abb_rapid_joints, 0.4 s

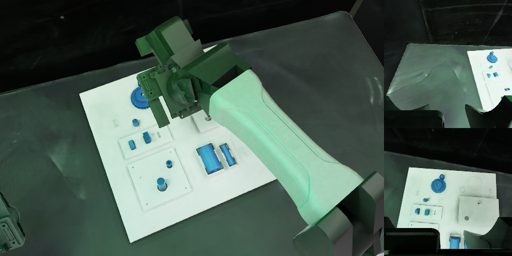R joints 20 125 124 -59 4 9, 472 -87 144, 49 10 -87, 17 -98 -2, 74. L joints 1 72 72 -41 0 0, 340 254 222, 76 1 -65, 1 -100 0, 73. Camera 157 -8 767, 40 -13 -91, -31 -95 0
T_ROB_R: MoveAbsJ [19.7,124.7,123.6,-59.2,4.2,8.8], vmax, fine, tool0;
T_ROB_R: g_MoveTo 74.0;
T_ROB_L: MoveAbsJ [0.8,72.4,72.0,-40.6,0.0,-0.1], vmax, fine, tool0;
T_ROB_L: g_MoveTo 73.1;

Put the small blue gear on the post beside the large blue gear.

T_ROB_R: MoveAbsJ [19.6,117.7,121.6,-69.5,4.9,12.5], vmax, fine, tool0;
T_ROB_R: g_MoveTo 73.9;
